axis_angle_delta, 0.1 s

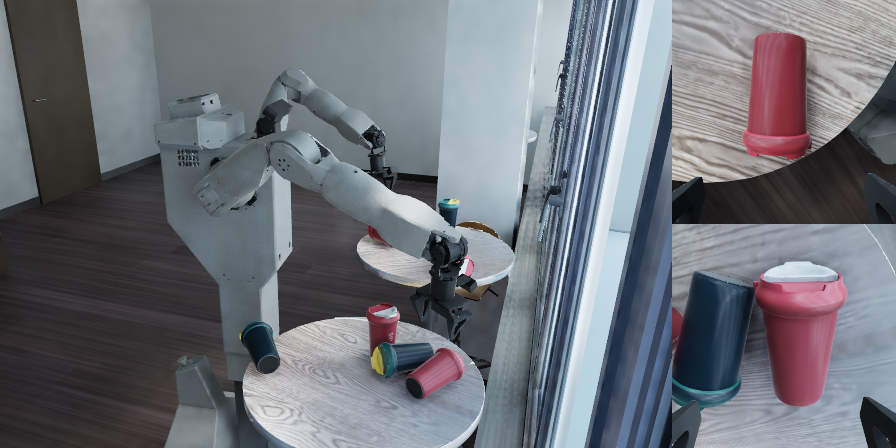R 679 -547 164, -6 11 -99, 77 -62 -11, 89. L 411 396 190, 16 -18 -97, -66 -75 3, 89. Base. Head 0 32. Camera 702 -1801 871, -20 92 -34, 98 21 0

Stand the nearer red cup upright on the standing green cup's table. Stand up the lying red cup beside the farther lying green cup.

right position: -0.1 0.0 0.0; rotation: 0.24 0.97 0.10 0.2
left position: 0.0 0.0 -0.7; rotation: 0.31 0.94 -0.17 0.1
base: 0.0 0.0 0.0
